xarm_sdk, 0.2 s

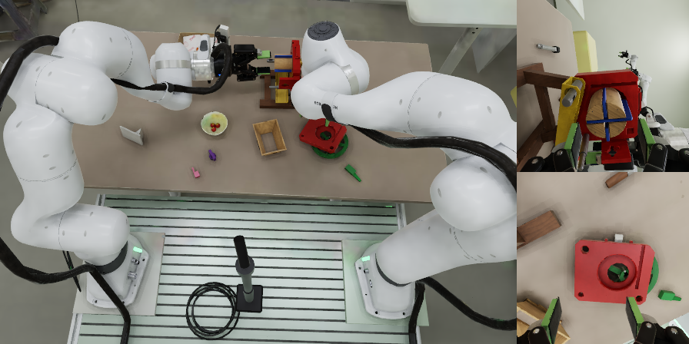R 385 -172 91, -6 -9 -99, -41 -91 11, 76. L 543 -28 141, 8 -100 3, 2 3 100, 70. Camera -204 -17 1076, 38 0 -92, 4 -100 1
right.set_servo_cartesian([385.1, -172.3, 91.0, 173.8, 0.7, -24.4])
right.set_gripper_position(740)
left.set_servo_cartesian([543.2, -28.4, 141.4, 88.3, 1.1, 4.6])
left.set_gripper_position(681)

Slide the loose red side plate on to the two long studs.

right.set_servo_cartesian([387.7, -173.0, 84.9, 172.7, 0.5, -25.3])
right.set_gripper_position(742)
left.set_servo_cartesian([543.4, -28.5, 141.5, 88.3, 1.1, 4.6])
left.set_gripper_position(676)
